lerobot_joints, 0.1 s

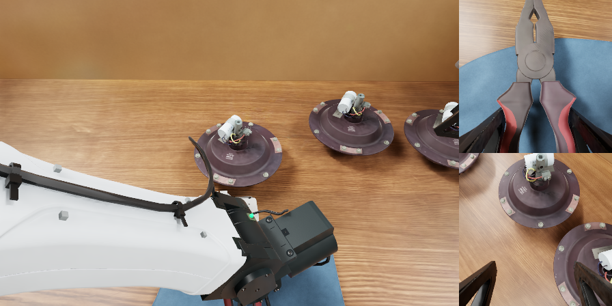R joints -29 112 95 -62 -36 -70, 409 -362 170, 42 44 -79, 71 -71 -1, 72. L joints -63 101 53 -32 -25 -67, 208 -3 40, 44 5 -90, 11 -99 0, 56. Camera 1 -1 531, 67 3 -74, 3 -100 -1
{"right_j1.pos": -29.0, "right_j2.pos": 111.9, "right_j3.pos": 95.0, "right_j4.pos": -61.6, "right_j5.pos": -36.0, "right_j6.pos": -70.1, "right_grip.pos": 77, "left_j1.pos": -62.9, "left_j2.pos": 101.5, "left_j3.pos": 53.1, "left_j4.pos": -31.9, "left_j5.pos": -24.6, "left_j6.pos": -66.9, "left_grip.pos": 60}

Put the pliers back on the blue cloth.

{"right_j1.pos": -28.9, "right_j2.pos": 111.8, "right_j3.pos": 94.6, "right_j4.pos": -61.3, "right_j5.pos": -35.7, "right_j6.pos": -69.9, "right_grip.pos": 77, "left_j1.pos": -62.8, "left_j2.pos": 102.1, "left_j3.pos": 52.9, "left_j4.pos": -31.2, "left_j5.pos": -24.6, "left_j6.pos": -66.9, "left_grip.pos": 43}
